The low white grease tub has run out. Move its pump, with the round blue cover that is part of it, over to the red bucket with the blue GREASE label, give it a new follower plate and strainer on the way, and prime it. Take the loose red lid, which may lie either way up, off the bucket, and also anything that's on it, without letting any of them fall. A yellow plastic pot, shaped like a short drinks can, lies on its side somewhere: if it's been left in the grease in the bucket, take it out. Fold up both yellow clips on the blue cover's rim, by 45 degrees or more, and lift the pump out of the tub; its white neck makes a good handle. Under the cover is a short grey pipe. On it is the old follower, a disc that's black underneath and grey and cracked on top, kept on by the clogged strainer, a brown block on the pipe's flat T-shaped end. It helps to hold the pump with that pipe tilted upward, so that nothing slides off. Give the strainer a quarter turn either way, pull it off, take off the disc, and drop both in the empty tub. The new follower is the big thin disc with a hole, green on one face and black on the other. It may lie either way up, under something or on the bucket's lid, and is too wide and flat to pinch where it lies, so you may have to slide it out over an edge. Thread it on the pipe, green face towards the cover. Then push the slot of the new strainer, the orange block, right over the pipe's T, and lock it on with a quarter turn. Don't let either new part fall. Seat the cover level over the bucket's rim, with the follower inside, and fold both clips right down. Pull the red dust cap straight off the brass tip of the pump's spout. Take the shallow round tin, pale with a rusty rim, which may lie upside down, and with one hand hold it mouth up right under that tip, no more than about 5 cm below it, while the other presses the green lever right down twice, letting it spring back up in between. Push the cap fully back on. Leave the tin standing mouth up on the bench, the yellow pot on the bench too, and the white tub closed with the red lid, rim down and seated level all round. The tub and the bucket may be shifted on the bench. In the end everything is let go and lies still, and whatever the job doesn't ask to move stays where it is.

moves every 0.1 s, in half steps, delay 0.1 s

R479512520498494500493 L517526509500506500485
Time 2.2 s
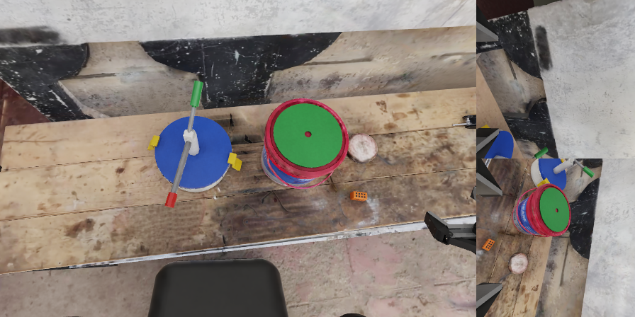C571 R606637281465560572590501543107e622633173 L389635300533525591594498466107e390677203

R457524541496488498494 L533554518502512502485
R430536561494478498485 L556590526498518500466
R417544572492474499488 L568608529496520498474
R409548577488474497482 L576614529494520498461
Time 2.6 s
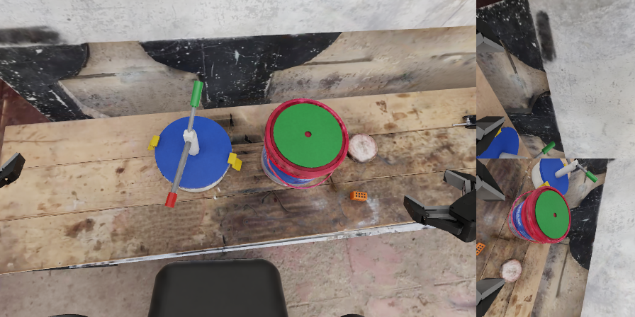C571 R594643292458562566584501554093e627630184 L398648305542523588590501457073e395681197

R409548575488474495488 L574614527494518496473
R407544573486476495483 L576612523494518496461
R409544573483478493488 L578614520494516496473
R405540573483478489485 L580612518496516498468
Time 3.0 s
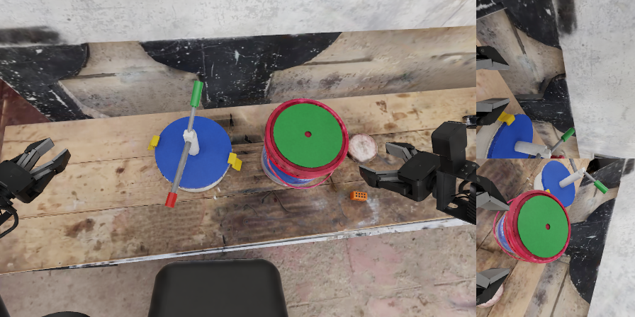C571 R577651308451570552575503566074e633623209 L412669311551525582585500447029e402685191

R403536573481478487490 L579610516498516498480
R401524571479480481491 L577610514498514496485
R399514573476482476495 L577610512496514496494
R397496568473484464500 L577608512498514498493
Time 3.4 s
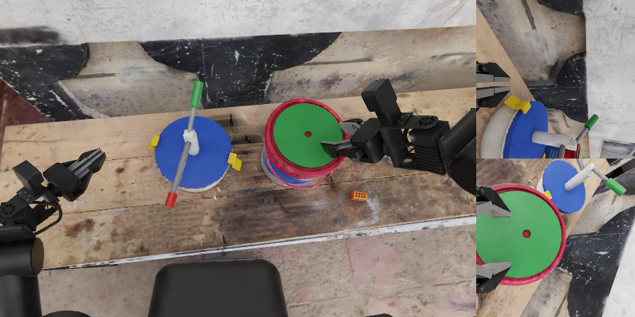C571 R558657323456583534566505575062e625615243 L427690314559526576579500439003e408688190

R400486563471488454500 L577602512498512500500
R417478548477490460500 L563582510498510500500
R438482535484494469500e374396565 L549558507500508500500
R479486520493500480500 L524530504
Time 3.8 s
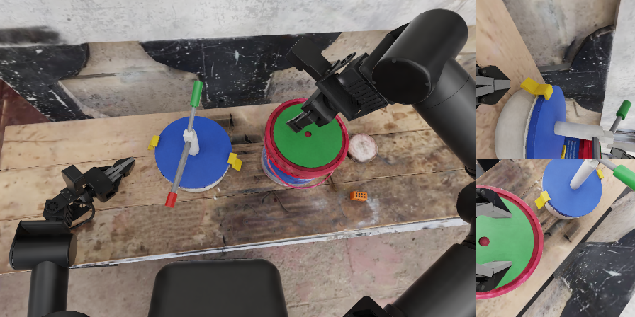C571 R542656332478596515562502579062e603603270 L439707316564527572574500433000e411690191

R497490510499500492500 L510510501
R504496504
hold
hold
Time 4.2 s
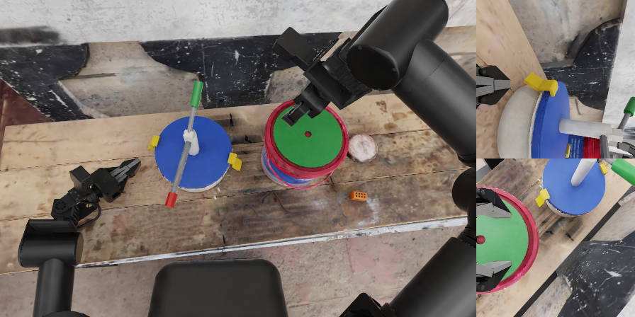C571 R542654333481597515562500579062e596597273 L440708317565526571574500433000e412691192

hold
R483514513
R466526527
R458540531
R458544533e455490519
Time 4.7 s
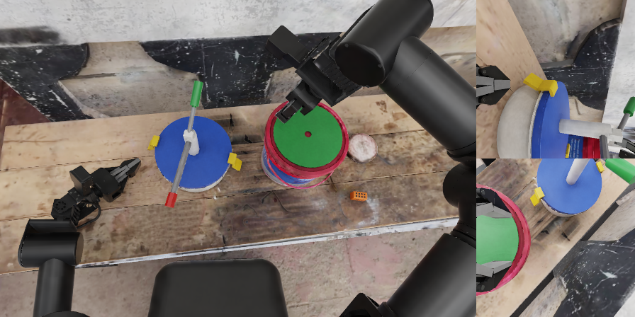C571 R536658337481597515562500579062e592597275 L441708317565526571574500433000e412691192

R473548520e471486508
R497544508
R504532504
R500526500
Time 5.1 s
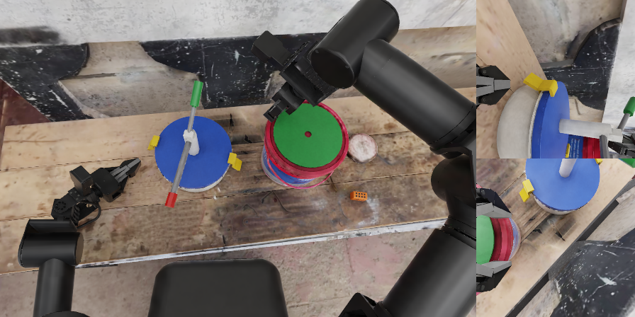C571 R533666340482597515562500579062e588596277 L441708317565526571574500433000e412691192

R500514500e500492496
R502508498e500488496
R504504498
R502504498
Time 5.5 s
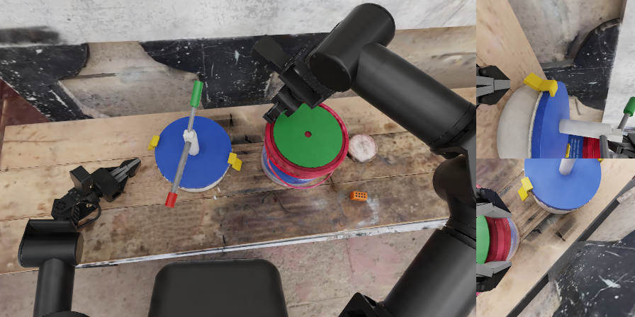C571 R532668340481597515562500579062e588596277 L441708317565526571574500433000e412691192

hold
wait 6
R508502493
R515502489
R529502480
